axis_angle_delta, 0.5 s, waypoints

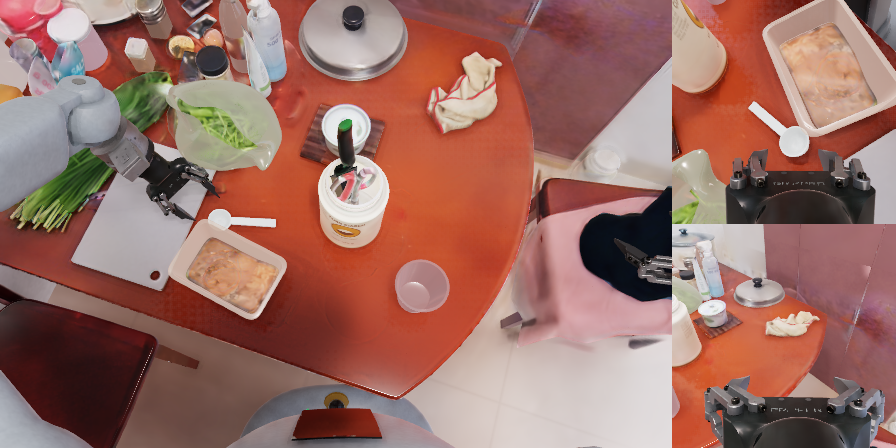R 355 -470 264, 74 33 -58, 41 -91 0, 99. L 479 244 72, -16 -42 -89, -63 74 -24, 63. Camera 96 0 1020, 34 -1 -94, -2 -100 0

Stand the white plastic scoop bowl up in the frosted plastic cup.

right position: 0.0 0.0 0.0; rotation: 0.23 -0.35 -0.91 0.1; gripper: 10.0
left position: -0.8 -2.3 -5.0; rotation: 0.00 0.02 -1.00 1.1; gripper: 6.3
